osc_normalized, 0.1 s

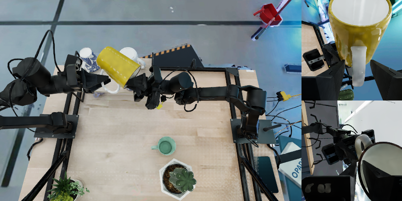R 87 100 388, -16 88 44, 4 -44 90, 9. L 77 156 430, 18 -98 -6, -30 -11 95, 41. Camera -171 5 899, 36 2 -93, 3 -100 -1

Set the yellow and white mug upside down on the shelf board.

[0.000, 0.000, 0.000, 0.000, 0.000, 0.000, 1.00, 0.002, -0.009, -0.001, 0.000, 0.000, 0.000, 0.01]
